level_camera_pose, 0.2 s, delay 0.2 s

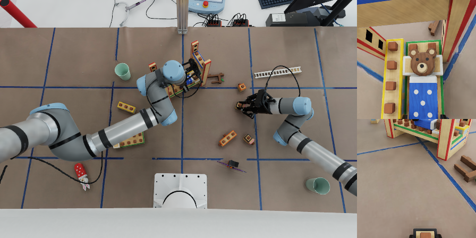R 310 1072 336, -66 71 25, 35 0 94, 31. L -1 1013 449, 12 96 26, 47 17 -86, 45. Camera 1103, -2 97 24, 100 2 0
R577768334434571525535500594031 L500753362512596526547517414045

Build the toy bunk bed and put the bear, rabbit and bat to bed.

R577766334434571525535500594000 L500744357511596525546518413045
